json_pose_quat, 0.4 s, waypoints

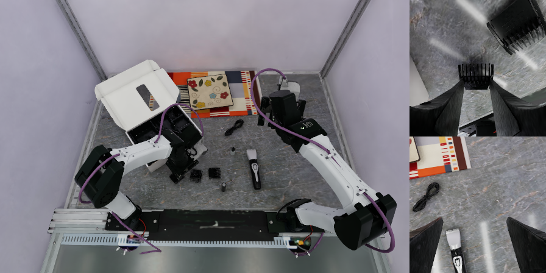R 323 -232 230, 81 -14 -57, -15 -99 3, 86. L 180 139 37, 5 -7 -100, -76 -65 0, 34. Camera -165 -4 944, 49 4 -87, 1 -100 -3
{"right": {"position": [0.323, -0.232, 0.230], "rotation": [0.046, 0.884, -0.060, 0.462], "gripper": 0.086}, "left": {"position": [0.180, 0.139, 0.037], "rotation": [0.019, 0.909, -0.415, 0.037], "gripper": 0.034}}

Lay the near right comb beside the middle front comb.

{"right": {"rotation": [0.046, 0.883, -0.061, 0.462]}, "left": {"position": [0.175, 0.139, 0.028], "rotation": [0.016, 0.911, -0.411, 0.045], "gripper": 0.030}}
